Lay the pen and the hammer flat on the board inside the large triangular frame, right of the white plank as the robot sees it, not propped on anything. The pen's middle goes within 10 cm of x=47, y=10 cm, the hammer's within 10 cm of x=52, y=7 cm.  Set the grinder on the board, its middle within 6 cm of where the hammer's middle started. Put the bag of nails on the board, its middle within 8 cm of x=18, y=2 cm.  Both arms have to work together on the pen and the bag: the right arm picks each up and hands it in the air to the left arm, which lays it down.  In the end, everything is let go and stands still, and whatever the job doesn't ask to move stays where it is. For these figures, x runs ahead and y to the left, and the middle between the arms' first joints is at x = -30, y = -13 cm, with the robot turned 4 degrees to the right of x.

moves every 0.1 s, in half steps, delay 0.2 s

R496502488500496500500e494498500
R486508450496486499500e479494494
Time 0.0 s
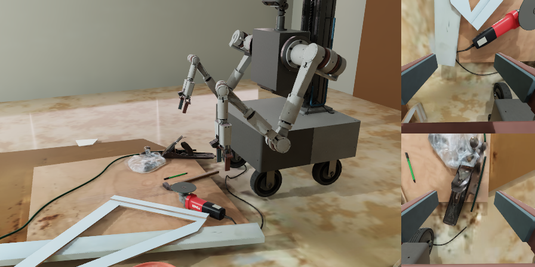C521 R476668789473596490466500594079e541658830 L529668593502600501467500594079e589646607

R478518409494474494500e458488493
R478530379493464491500e439478493
R480540367494462487500e430472494
R489552373495464483500e422464493
R492558387497470480500e420460497
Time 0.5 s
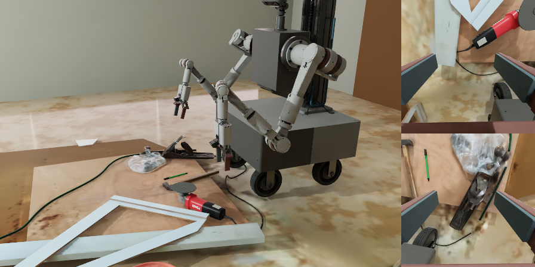C521 R472674769482597482447506585079e532654829 L529668593502600501467500594079e589646607

R494562413499478478500e422456497
R490560441503486480500e430456500
R488552464504494482500e441458500
R484538479504500489500e455468501
R486522491502500494500e475480499
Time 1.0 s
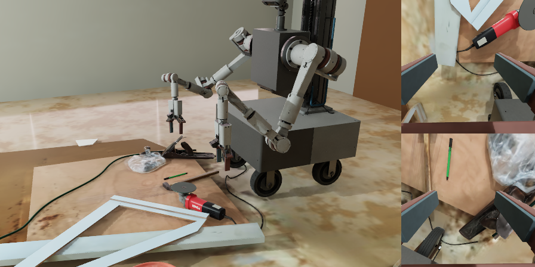C521 R470690746504598479433518572079e514645829 L529668593502600501467500594079e589646607

R494506494e490492498
R499498496
R502498494
R500498494
R500496494
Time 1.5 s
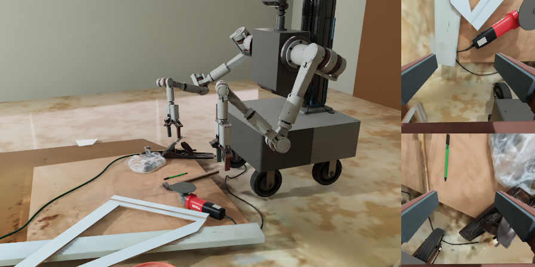C521 R468695745508598481434520573079e508640828 L529668593502600501467500594079e589646607

R500496494
R501498496
hold
R504510484501502498500e498500489
R511534451502502494500e488496462
R523562413505504491500e478492430
R530584389512506491500e474484401
R525594386517508495500e472476383
R512594396520510503500e474466378
R491584418519510511500e480460384
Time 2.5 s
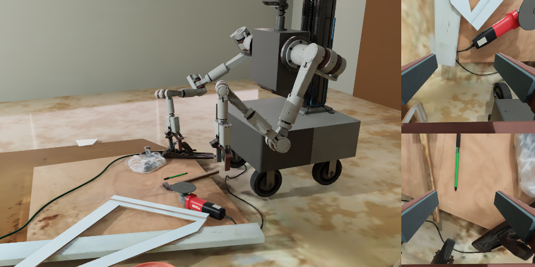C521 R472710726513598486439519577079e505638814 L529668593502600501467500594079e589646607

R471566440518510515500e488460398
R462542463515510516500e493466419
R472520477508506514500e497478450
R488506491502500505500e498490482
hold
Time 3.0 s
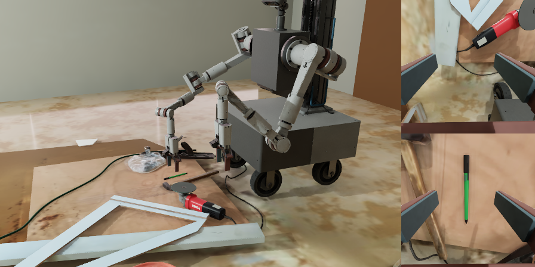C521 R467727708501600500447500585079e501630788 L529668593502600501467500594079e589646607

hold
hold
hold
R500506500500500500473 L500500500500500500460
R500510500500500500473 L500500500500500500460
R500512500500500500480 L500500500500500500464
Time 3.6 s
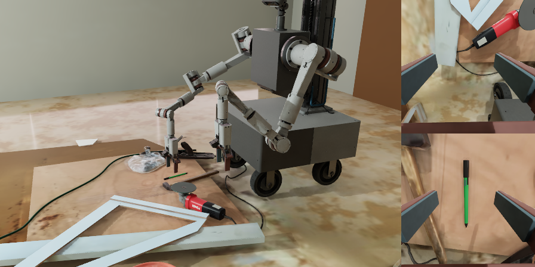C521 R466728709500600500447500585075e501629787 L529668593502600501467500594074e589646607

R500512500e525522490 L500500500500500500484
R503510499e530526488
R508510495
R503508497
R500506500
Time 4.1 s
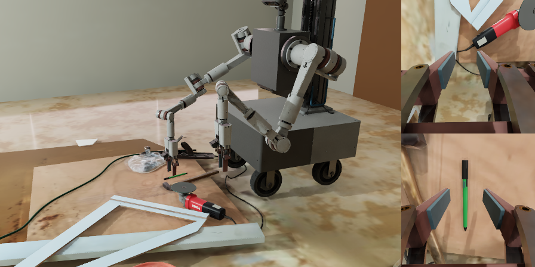C521 R466730709500600501447499585050e505632785 L529668593502600501467500594033e589646607

R500506500500500500477e523516489
R500506500500500500477e528520487 Le495502513
R510508497499502497485 Le495502513
R503506497
R501504498
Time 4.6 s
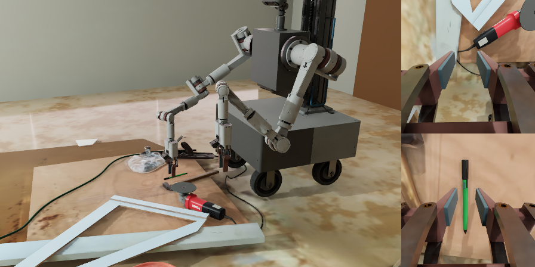C521 R466732709500600501447500585027e508635783 L529668593502600500466500594033e589646608

R500504500e515508493
R502506501e518510492
R508506496
R501504498
R500504500
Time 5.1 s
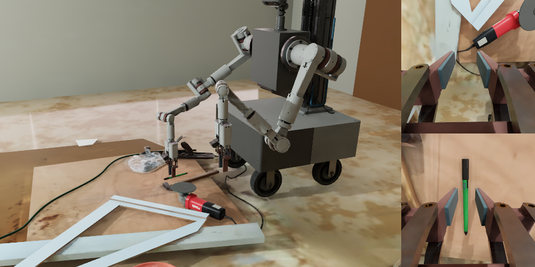C521 R466733709500600501447500585027e511636782 L529668593502600500466500594033e589646608

R501504498
R501506498
R500506500 Le495502513
Le495502513
hold
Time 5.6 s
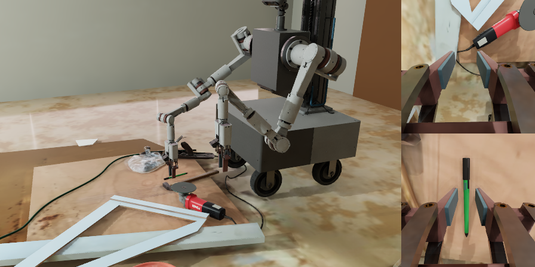C521 R467735708500600500447500585027e511636781 L529668593502600500467500594033e589647609

hold
hold
hold
hold
hold
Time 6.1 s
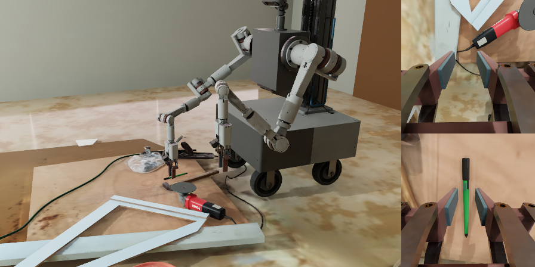C521 R466735709500600500447500585027e511636781 L529668593502600501466500594033e588647610

hold
R501504498500500500495
R500508500500500500495
R502506501500500500495
R502502501500500500495
R500500500500500500495
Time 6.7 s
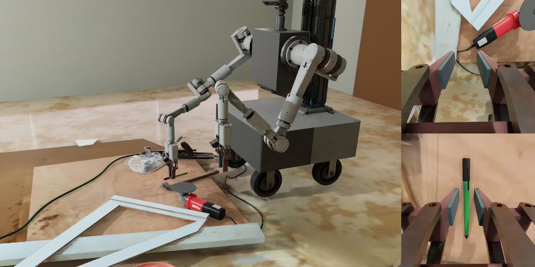C521 R467736708500600500447500585023e511636781 L529668593502600500466500594033e588647610

R500500500500500500495
R500500500500500500495
R500500500500500500495
R498500499500500500495
R498500499500500500495
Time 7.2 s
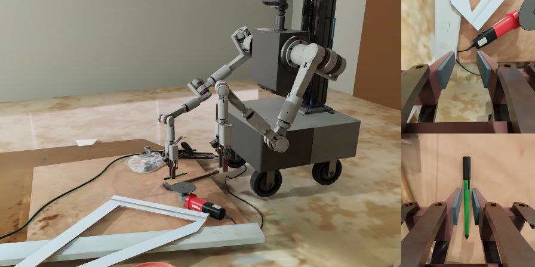C521 R467736708501600500447500585015e511637781 L529668593502600500466500594033e588647610

R500498500500500500495
R502500501500500500495
R500500500500500500495
R500500500500500500495
R500500500500500500495
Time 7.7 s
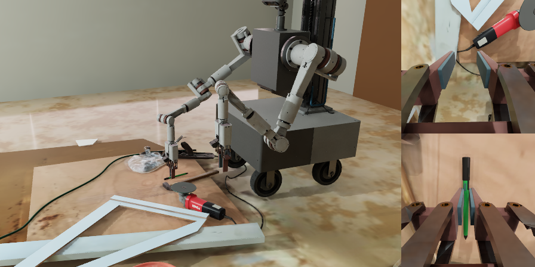C521 R467736708500600500447500585008e511637781 L529668593502600500466500594033e588647610

R500490500500500500507
R500478500
R498476499
R497478501
R500488500
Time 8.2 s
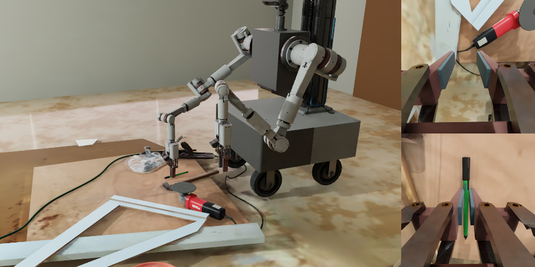C521 R467733708501600501447500585008e511637782 L529668593502600500466500594033e588647610

hold
hold
hold
R498496499500502500500e498498499
R496488492497508501500e498498499
R493478485496518501500e496496501
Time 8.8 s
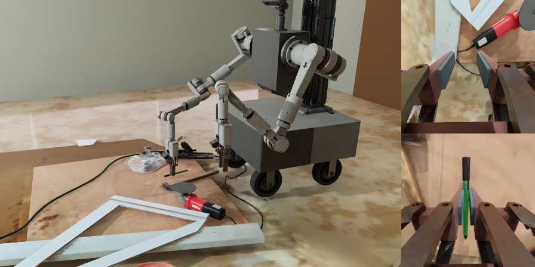C521 R467731708500600501447500585008e510636782 L529668593502600500466500594033e588647610

R490468479496526501500e494494498
R488458474493534502500e492492499
R488450470490538503500e490492503
R486446469491540501500e489490500
R484442469489544500500e489488500
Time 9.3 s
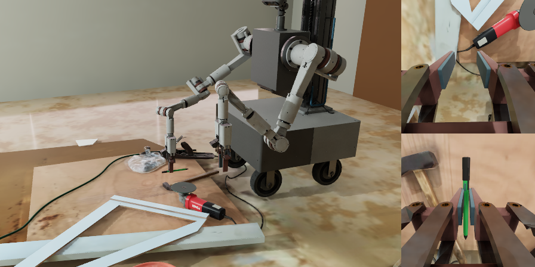C521 R465723703499600496469503595008e509635782 L529668593502600500466500594033e588647610

R484438467487546500500e489490502
R485438471487544500500e489490500
R486440474490542498500e489490500
R487444476490538498500e490488498
R489450479490532498500e491492501
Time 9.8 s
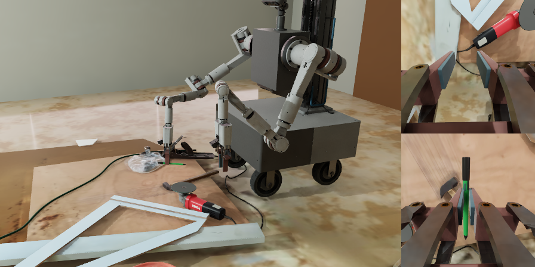C521 R461708695495599487511513599008e506633783 L529668593502600500466500594033e588647610

R491460484492528497500e493492502
R491470488494520498500e496494501
R494482494496512501500e497498501
R499492497e499500502
hold
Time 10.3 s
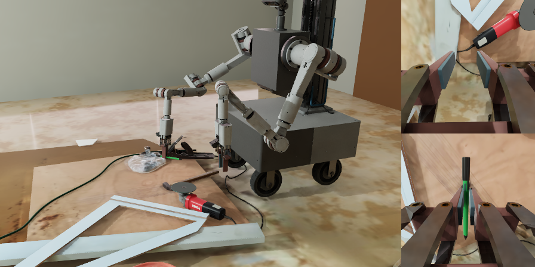C521 R459697691493598482536520591008e504630782 L529668593502600500466500594033e588647610

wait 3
L490500503499502502500e498500499
L464504512495506507500e497498497
L431508526491512514500e494496494
L403510545489518519500e490492492
L382512568489524524500e486490491
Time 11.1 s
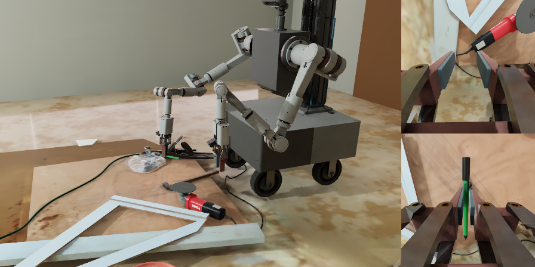C521 R459697691492598481537520591008e504630783 L524669595498600498470501595033e587646610

L372516594490530526500e484488490
L373520620492534529500e484488490
L384526643494536530500e484488492
L403532662499538527500e484488492
L426538673502538524500e484488492
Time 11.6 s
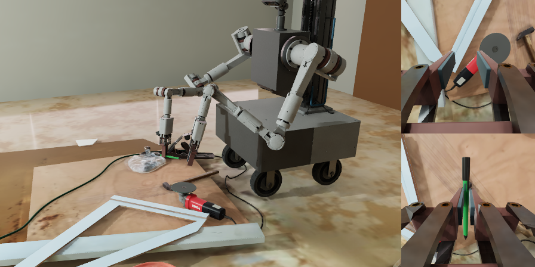C521 R459697691492598481537520591008e504630783 L491673620472596494494504600033e584644608

L453544677503538522500e485490495
L479548669506536519500e489492496
L500546651508532514500e489492496
L513542622505526508500e490492498
L516534591504520506500e492494499
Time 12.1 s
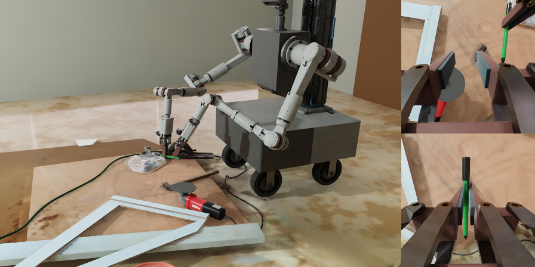C521 R459697691492598481537520591008e504630783 L475683665452587511527503596033e580641607

L512520553503512503500e496496501
L506508517e498498499
hold
hold
hold
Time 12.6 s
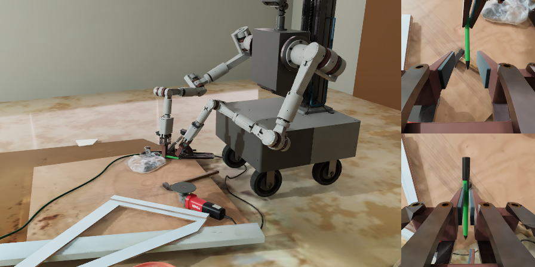C521 R459697691492598481537520591008e504630783 L478689682451585520538501592033e579640606

hold
L490516505e499504508
L475546516501500503500e501510522
L474550518e503512522
L490528509e502506511
L497506501
hold
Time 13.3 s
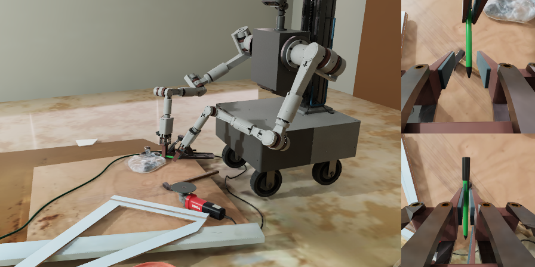C521 R459697691492598481537520591008e504630783 L474698683450584519538501592033e579642609

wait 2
L500500500502500501495
L500500500502500501495
L500500500500500500490
L502500501500500500490
L500500500500500500490
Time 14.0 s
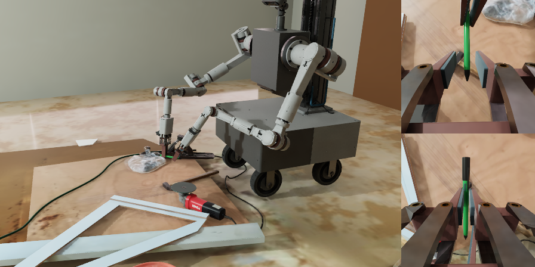C521 R459697691492598481537520591008e504630783 L473697684449584520538501592028e579642609

L500500500500500500490
L499500502500500500491
L500500500500500500492
L500500500500500500494
L500500500500500500495
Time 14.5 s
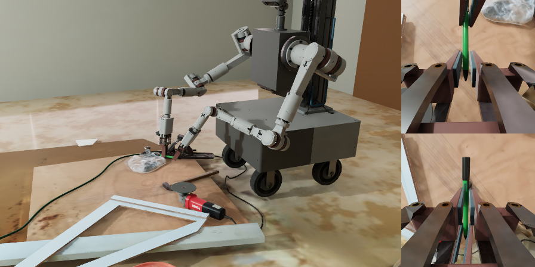C521 R459697690492598481538521590008e504630783 L473697684449584521538500592010e579642609

L500500500500500500495
L500500500500500500495
L500500500500500500505
hold
hold
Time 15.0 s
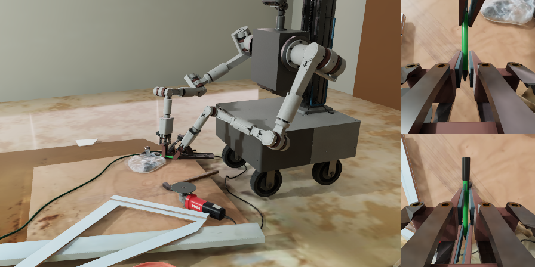C521 R459697690492598481537521590007e504630783 L473697684449584521538500592009e579642609

hold
R500500500500498500521
R500500500500498500521
R500500500500502500515
hold
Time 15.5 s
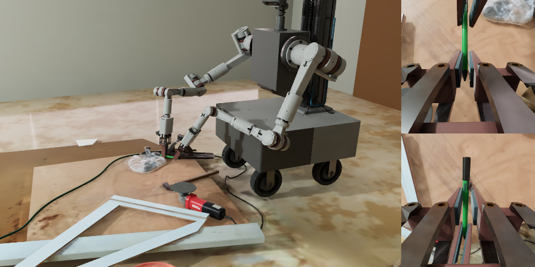C521 R459697691492598481536521591025e504630783 L473697684449584521538500592009e579642609

hold
hold
hold
R501488503500500500519
R501478504500500500519
R501472504500500500512
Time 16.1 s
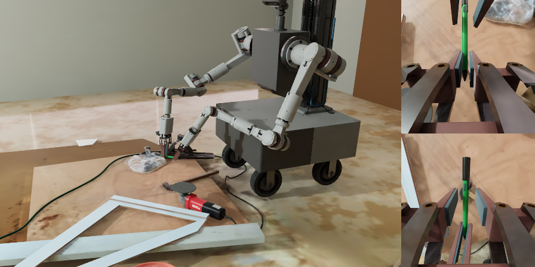C521 R459696691492598481537520591030e504630783 L473697684449584521538500592009e579642609

R501480503
R501482503500500500517e508506495
R501476504500500500517e511506493
R504474501498500499511
R501486503
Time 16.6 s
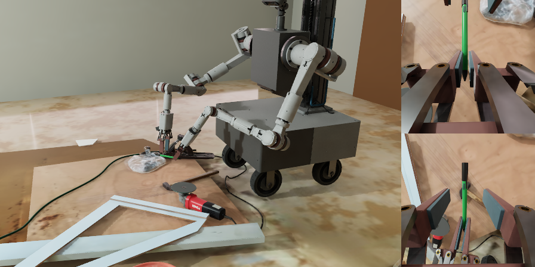C521 R459690692492598482537520591060e504630783 L473697684449584521538500592009e579642609

hold
hold
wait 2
R472520518503502503500e497500508
R401568568510508514500e488502534
R322618644518512528500e479506565
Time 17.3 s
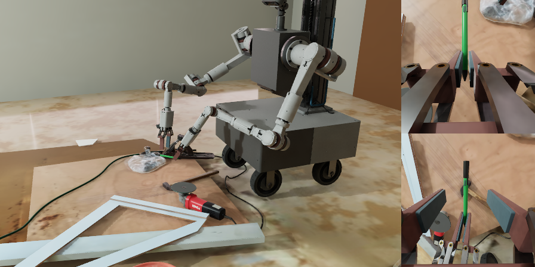C521 R458688693492598481537521591061e504630784 L473697684449584521538500592009e579642609

R282640719528512534500e475506587
R371584649520506520500e485502554
R384570660521504518500e489502553
R359574700525502526500e488502562
R397558684524506517500e490502556
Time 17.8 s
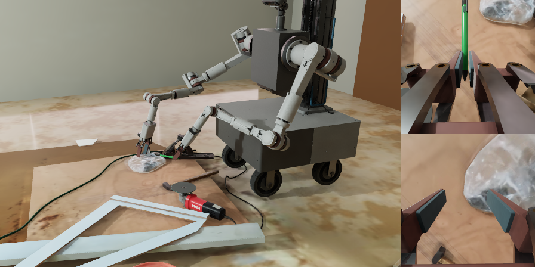C521 R415714731467594498538515591061e500631799 L473697684449584521538500592009e579642609

R463522574509502505500e497500520
R491502512
hold
hold
hold
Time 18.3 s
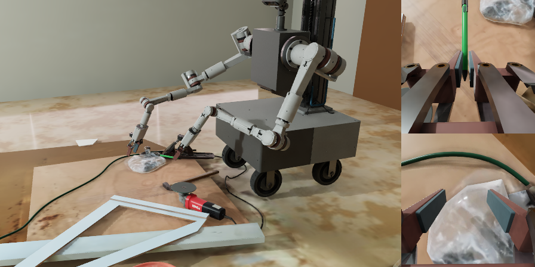C521 R402722756460591509539508592061e498631806 L473697684449584521538500592009e579641609

L498504495e497498497
L494516483497506497500e488486487
L485530465495512492500e475470474
L475538440493512489500e464454464
L464536417491510488500e460440453
L455528394493508489500e459430449
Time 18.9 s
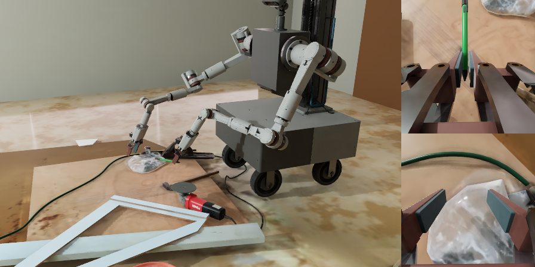C521 R402722756460591509539508592061e498631806 L472702679454586522544500590009e576637606

L446512378496506492500e460424445
L439494365498500495500e464420447
L434478361501496498500e468418452
L433466367501494503500e475424457
L441460381501492504500e481434465
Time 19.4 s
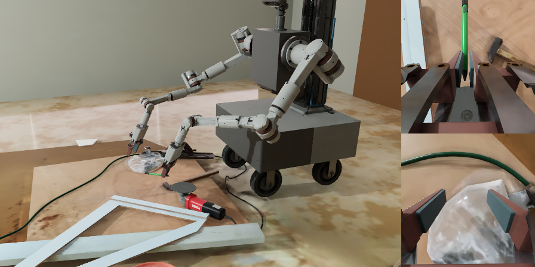C521 R402722756460591509539508592061e498631806 L459706651463590522549499587009e566619593

L453464408501492504500e488450474
L472476443501494503500e493470485
L489490477e498488493
L498496495
hold
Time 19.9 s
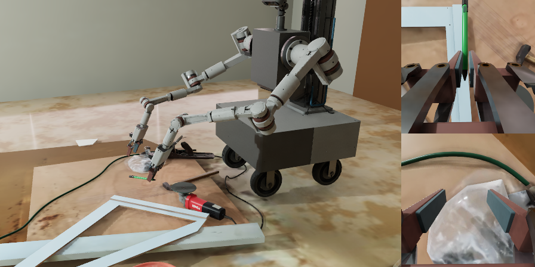C521 R402722756460591509539508592061e498631806 L448698628460589521544499590009e563606586

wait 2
L490526469502496505500e510520502
L481588393504484512500e531560507
L507648330502474511500e550588514
L534640355501476504500e546576515
L527570437502488501500e523536508
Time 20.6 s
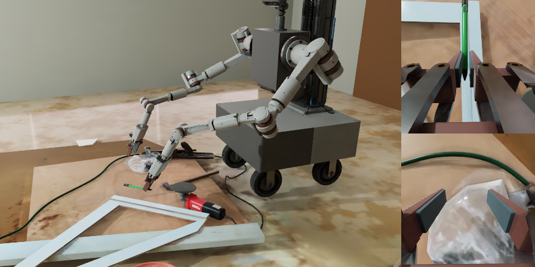C521 R402722756460591509539508592061e498631806 L445709612452586519538500592009e566612587

L507514492
hold
hold
hold
hold
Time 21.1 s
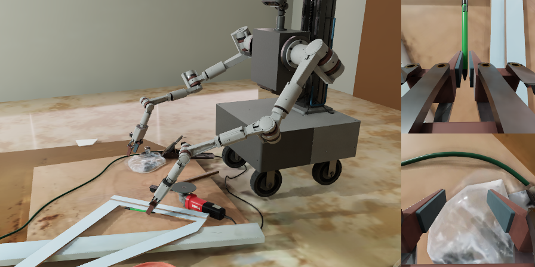C521 R402722756460591509539508592061e498631806 L449723599450585516531500595009e571620588

L500512500500500500490
L500524500
L499524502
L499524502e494516528
L499526502e493516531
L501528504
